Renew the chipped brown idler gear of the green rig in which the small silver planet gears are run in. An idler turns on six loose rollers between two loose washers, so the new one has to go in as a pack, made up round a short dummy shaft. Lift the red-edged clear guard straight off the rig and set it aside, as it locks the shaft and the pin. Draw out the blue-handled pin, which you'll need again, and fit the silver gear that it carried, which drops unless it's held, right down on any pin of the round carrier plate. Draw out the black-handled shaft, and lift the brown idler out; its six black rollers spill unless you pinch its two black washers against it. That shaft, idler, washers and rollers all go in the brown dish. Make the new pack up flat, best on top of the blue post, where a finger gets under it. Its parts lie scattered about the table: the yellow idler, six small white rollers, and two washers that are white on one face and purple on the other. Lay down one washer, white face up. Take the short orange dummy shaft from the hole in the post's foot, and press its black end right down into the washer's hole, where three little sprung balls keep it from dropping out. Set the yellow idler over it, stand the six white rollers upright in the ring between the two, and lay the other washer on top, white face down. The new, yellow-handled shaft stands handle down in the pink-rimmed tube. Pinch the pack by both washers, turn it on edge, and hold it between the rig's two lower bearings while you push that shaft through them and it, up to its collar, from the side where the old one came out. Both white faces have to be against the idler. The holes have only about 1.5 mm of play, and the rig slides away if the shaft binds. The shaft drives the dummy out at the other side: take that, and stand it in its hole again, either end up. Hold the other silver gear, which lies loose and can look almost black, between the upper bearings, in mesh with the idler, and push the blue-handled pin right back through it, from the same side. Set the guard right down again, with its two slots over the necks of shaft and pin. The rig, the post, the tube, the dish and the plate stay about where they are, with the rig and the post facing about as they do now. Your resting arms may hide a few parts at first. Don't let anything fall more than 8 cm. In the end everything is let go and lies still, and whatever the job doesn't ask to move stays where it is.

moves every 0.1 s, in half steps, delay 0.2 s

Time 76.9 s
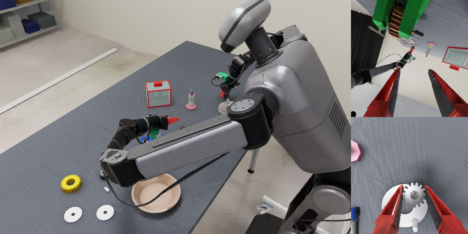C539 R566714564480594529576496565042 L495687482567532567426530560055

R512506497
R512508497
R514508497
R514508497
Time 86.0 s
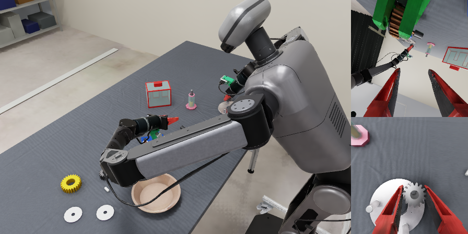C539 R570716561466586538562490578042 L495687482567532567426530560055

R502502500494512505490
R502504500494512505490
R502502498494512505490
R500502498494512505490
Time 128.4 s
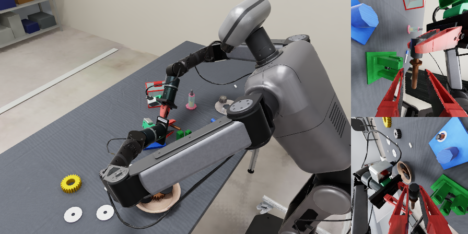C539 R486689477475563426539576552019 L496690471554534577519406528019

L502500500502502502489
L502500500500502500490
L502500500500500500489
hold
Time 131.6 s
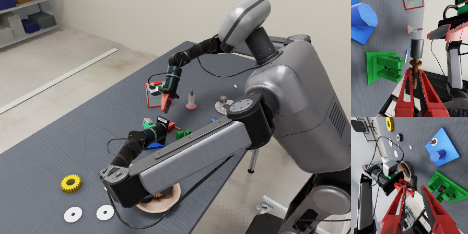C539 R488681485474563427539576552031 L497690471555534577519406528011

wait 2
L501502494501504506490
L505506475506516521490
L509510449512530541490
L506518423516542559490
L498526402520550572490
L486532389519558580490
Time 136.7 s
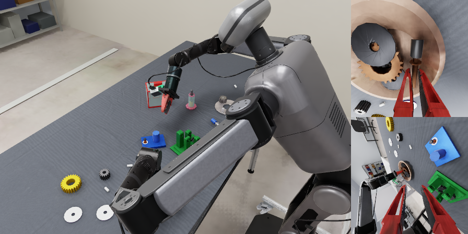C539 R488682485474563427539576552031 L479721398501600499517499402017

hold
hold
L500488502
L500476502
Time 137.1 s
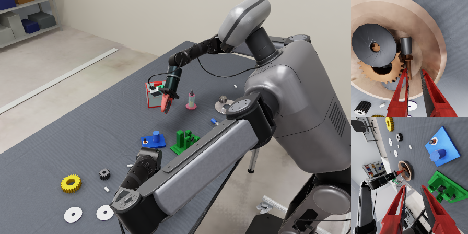C539 R488682485474563427539576552031 L479721399501600499517499401022

L498468502
L496466500
L494470497
L494470497500498502540
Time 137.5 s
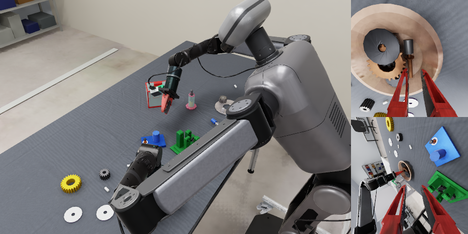C539 R488682485474563427539576552031 L479717400502600500516500401023

L496468496500498500540
L496466496500498500540
L494466497500498502522
L494474497500498502510
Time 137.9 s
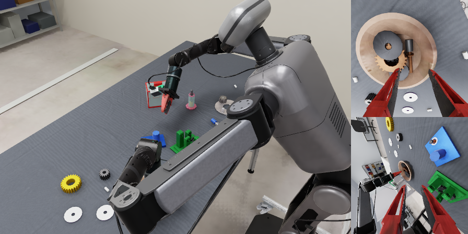C539 R488682485474563427539576552031 L479712400502600500517499401062

L496486496
L496494496
L498498496
L500498496
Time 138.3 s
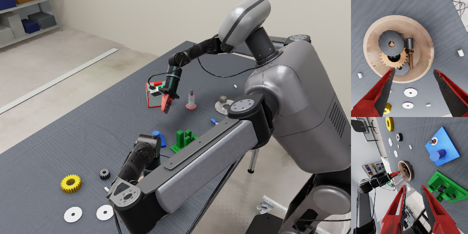C539 R488682485474563427539576552031 L479708400502600500517500401077

L500498496
L500498496
L498498496
hold
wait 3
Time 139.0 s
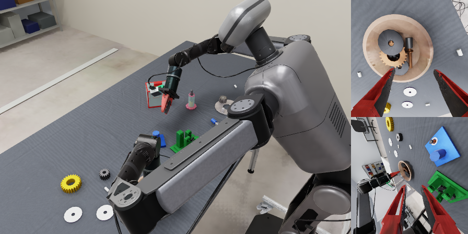C539 R488682485474563427539576552031 L479708399501600500518500402077

R496494537502506502500
R492476617509522505500
R494458690515536508500
R497452683515534510500
R501472602509520505500
R501490530502506502500
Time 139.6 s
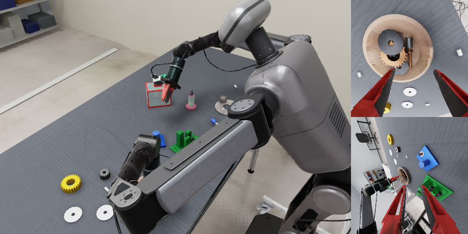C539 R488677506463566434543575551031 L479708399501600500518500402077

hold
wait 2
L490504499500498500500
L462510500498486500500
L425518498496472500500
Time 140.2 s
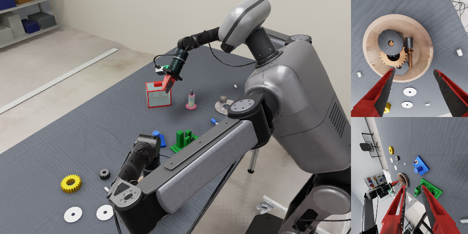C539 R488675515458567438545574550031 L478708399502600500518500402077

L395520497496462502500
L379518499498458502500
L377514495500456502500
L385508494502458504500
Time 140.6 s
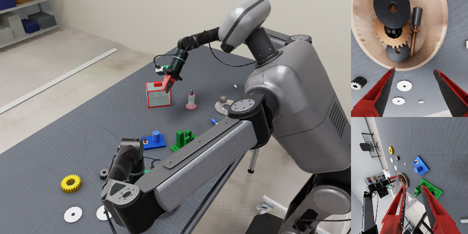C539 R488675515458567438545574550031 L460712396502600496542496409077

L407504496502466504500
L441502498502478502500
L476500505502492502500
L495500507
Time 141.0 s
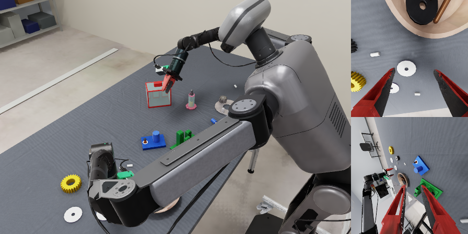C539 R488675515458567438545574550031 L443713394501600497561497421077

L499502508
L499502508
L501502506
L501502506
hold
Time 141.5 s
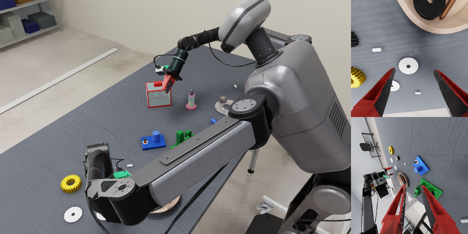C539 R488675515458567438545574550031 L441713394501600498563498422077

hold
hold
hold
hold
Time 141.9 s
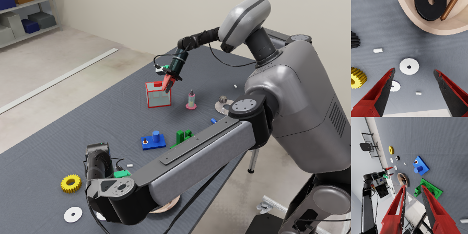C539 R488675515458567438545574550031 L441713395500600498563498422077

L492500499500496500500
L476504499498490498500
L454510499498482498500
L432514501500476500500
L420514500500470500500
L413512499500464500500
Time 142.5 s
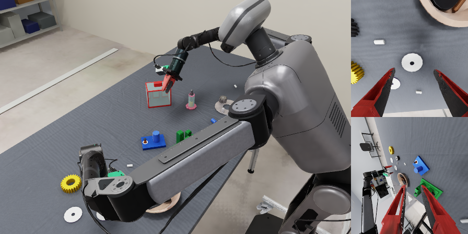C539 R488675515458567438545574550031 L435715394501600497570497428077

L412510501502464502500
L418508501502464502500
L428506500502468502500
L440502502504472502500
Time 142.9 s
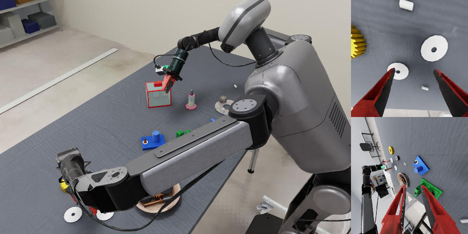C539 R488675515458567438545574550031 L416717391501600498587498451077

L454500505504478502500
L472498505502488502500
L489498507
L498498504
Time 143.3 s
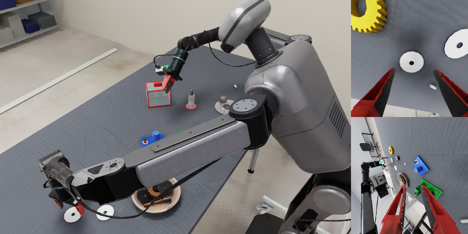C539 R488675515458567438545574550031 L407718390500600499594500465077

L500498502
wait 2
L500518500
L500556500
L506572499
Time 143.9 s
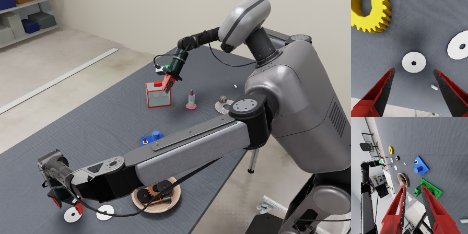C539 R488675515458567438545574550031 L406718391499600500594501466077

L514552503
L513522505
L506506501
L504504500
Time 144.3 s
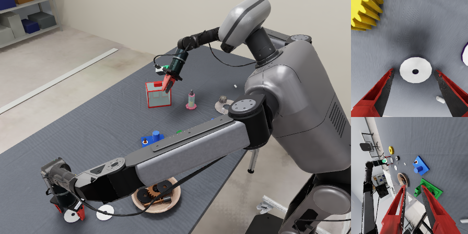C539 R488675515458567438545574550031 L406727391499600500594501466077

L504504500
L504504500
L504504500
L504504500
L504504500
L504504500
L504504500
L502504500
L502504500
hold
L504504500500500498500
L506506501
L506506501
L506506499
L506506499500500496460
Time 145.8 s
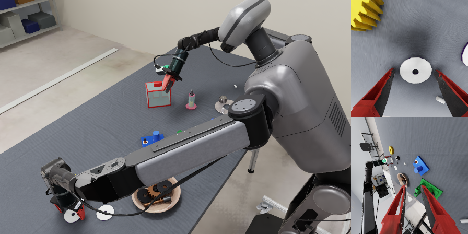C539 R488675515458567438545574550031 L406727391499600500594501466077

L504504500500500496460
L502504502498500498460
L502504502498500500460
L502504502500502500460
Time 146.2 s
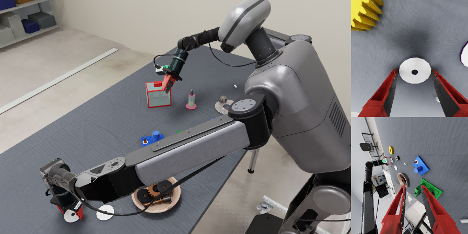C539 R488675515458567438545574550031 L406727391501600501594500466062

L504504500498502500460
L502492498
L502480500
L498470500
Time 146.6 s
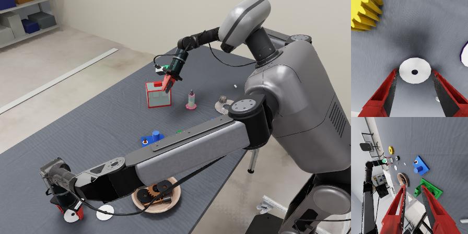C539 R488675515458567438545574550031 L406727391500600500594500466062

L492464497
L486468497
L481472496503498506490
L483476496503498506490
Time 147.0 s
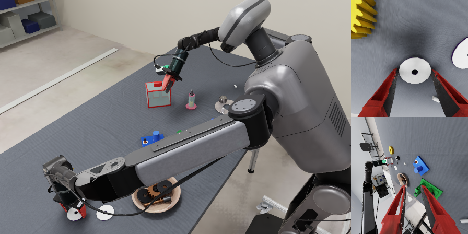C539 R488675515458567438545574550031 L409726392503600499593497464062

L483478496
L481480496
L481480496
L488484497
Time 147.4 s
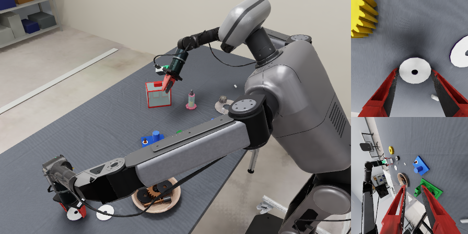C539 R488675515458567438545574550031 L409725392502600499593498464062

L492490497
L496496498
hold
hold
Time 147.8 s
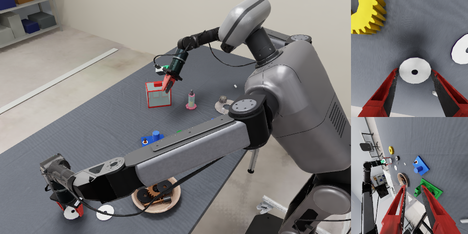C539 R488675515458567438545574550031 L407722392501600500594499465062

hold
L509482547502510498490
L535436659507536491490
L573372772509568491490
L556398723510554497490
L577372717506560501490
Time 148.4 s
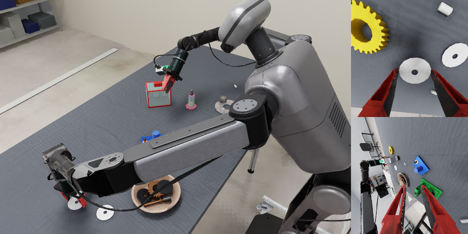C539 R488675515458567438545574550031 L411715405505600500588496453062

L597360677494566505490
L587368662497560508490
L548428593501532506490
L513480525500508502490
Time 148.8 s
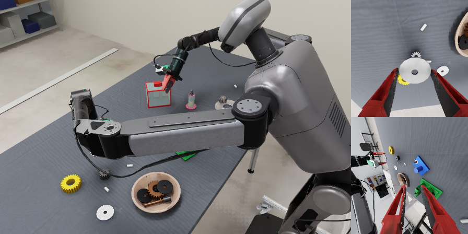C539 R488675515458567438545574550031 L427691444505600499562496421062

L500502496
L502504496
L502504496
L502502496
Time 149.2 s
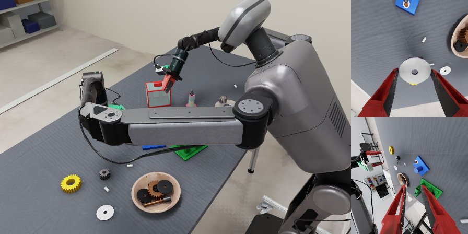C539 R488675515458567438545574550031 L431685453503600499554498416062

L500502498
hold
L522518522498512500490
L578556576494538503490
L657598636496570502490
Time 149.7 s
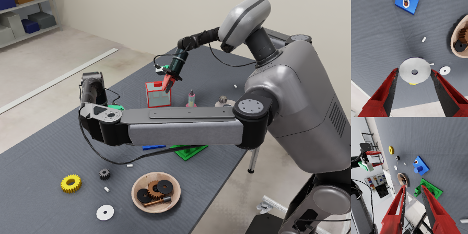C539 R488675515458567438545574550031 L431685452503600499554498416062

L730618675502590498490
L669576617502560496490
L659558592503552494490
L615538564506540499490
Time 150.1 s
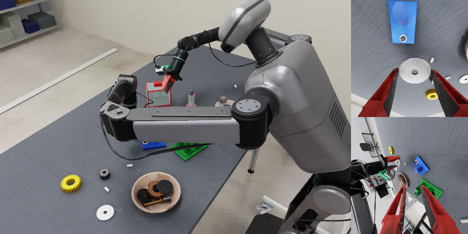C539 R488675515458567438545574550031 L463703477500600498512498401062

L587526543504526496490
L540510518502510496490
L504500504
hold
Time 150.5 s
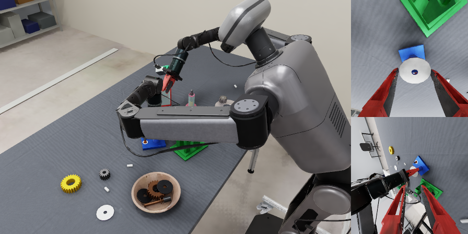C539 R488675515458567438545574550031 L477708485501600500495500400062

hold
L500502502
L502504502
L502504502
L502504502
L500506502
L498506500
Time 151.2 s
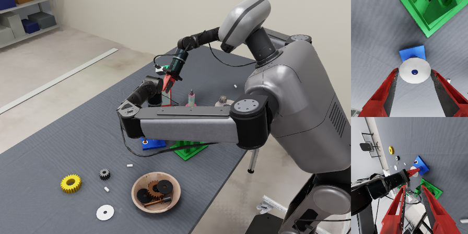C539 R488675515458567438545574550031 L477708485501600500495500400062

L500506500
L502504502
L500506502
L500506502
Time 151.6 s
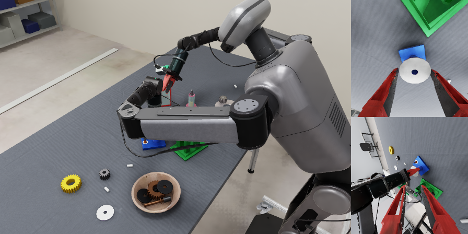C539 R488675515458567438545574550031 L477709484500600500495500400062

L500506502
L502506502
L500506502
L500506502
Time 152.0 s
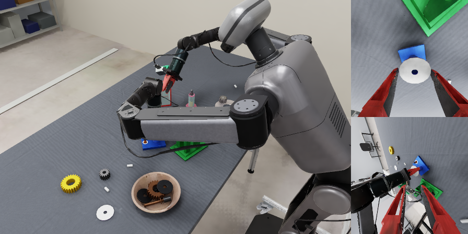C539 R488675515458567438545574550031 L476710484500600500495500400062

L500506502
L502506502
L502506502
L500504502
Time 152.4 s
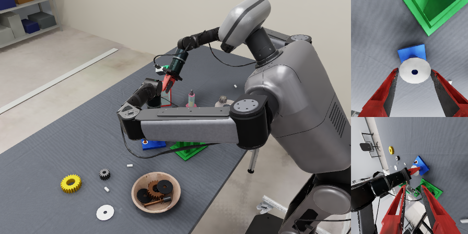C539 R488675515458567438545574550031 L476711484500600500495500400062

hold
hold
hold
hold
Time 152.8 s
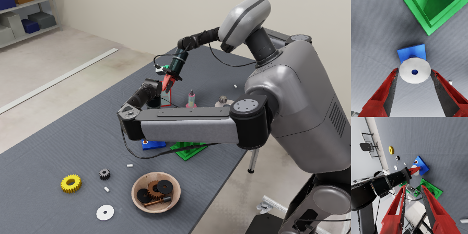C539 R488675515458567438545574550031 L476711484500600500495500400062

L502500502500502502514
L502500500500500502514
L502502500500500500512
L504500500
hold
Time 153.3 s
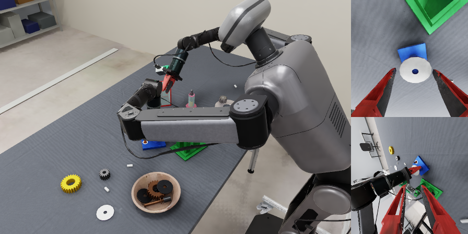C539 R488675515458567438545574550031 L475711484500600500495500400074

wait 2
L500488500
L500476500
L496468500
L492464501
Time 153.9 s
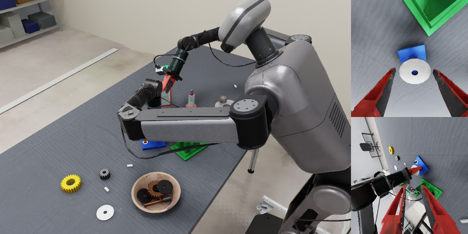C539 R488675515458567438545574550031 L477710484501600500495500400075

L492464499
L492464499
L492472497
L492484499
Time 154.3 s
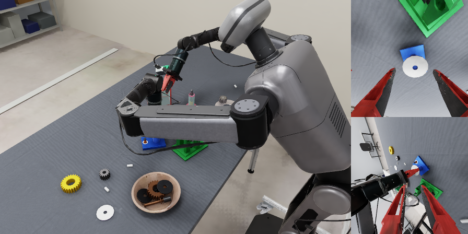C539 R488675515458567438545574550031 L477705485501600500494500400075

L494494499
L496498496
L496498496
L496498496
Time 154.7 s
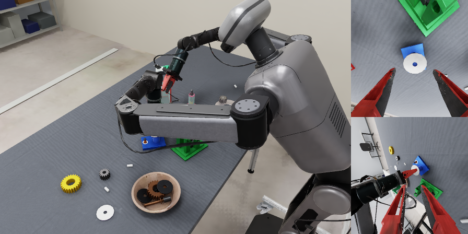C539 R488675515458567438545574550031 L476703485501600500494500400075

L496498498
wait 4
L489508495503482492500
L466526485509444475500
L435538475514414464500
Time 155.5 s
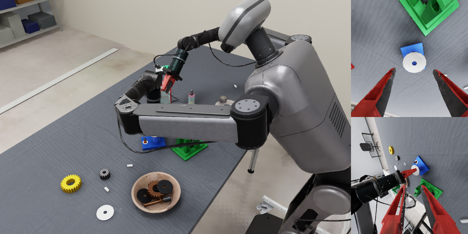C539 R488675515458567438545574550032 L476702485501600501496501400075

L430536467511424471500
L457522474503462488500
L485510488500490498500
L504504502
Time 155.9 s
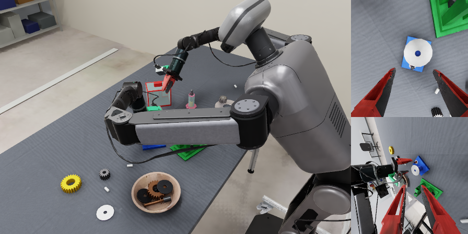C539 R488675515458567438545574550032 L466707481517598513542505409075

L506504503
L506504503
L506504503
L504502504
L502502502
L502500502
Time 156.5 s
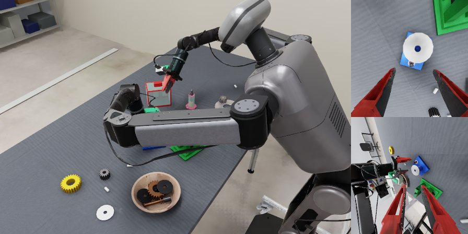C539 R488675515458567438545574550032 L465708480517598513544504410075

hold
L496510500503484490500
L486526501509454473500
L476532497507444469500
L476524484500468484500
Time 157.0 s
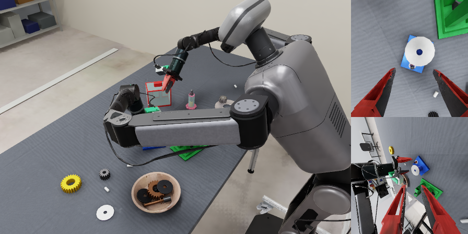C539 R488675515458567438545574550032 L467709483524595520555503417075

L487510487500490496500
L496500496
hold
hold
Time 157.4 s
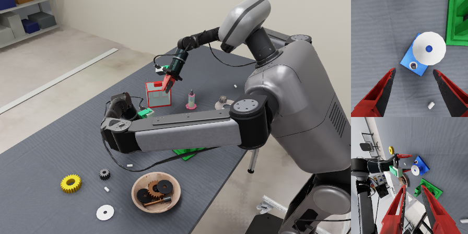C539 R488675515458567438545574550032 L463712481527593524567500425075

hold
L500518500
L505552506
L507566505
L512544503
L508514503
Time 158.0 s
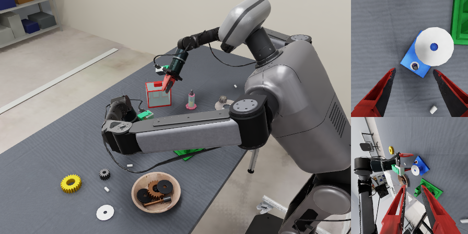C539 R488675515458567438545574550032 L463719482527593525568500426075

hold
hold
hold
hold
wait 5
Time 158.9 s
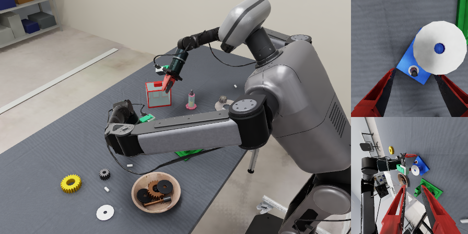C539 R488675515458567438545574550032 L464721482528593524567499426075

L500502500500502500460
L500502500500502500460
L502500500500500500460
L502500498500500500460
L500500498500500500470
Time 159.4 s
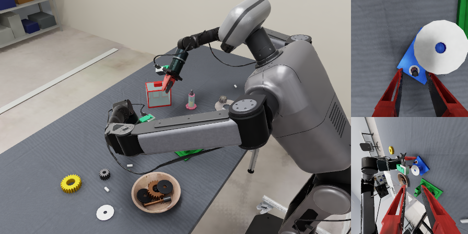C539 R488675515458567438545574550032 L464721482528593524567499425030

L500500498500500500487
L500500498500500500490
L500500500500500500490
L500500500500500500490
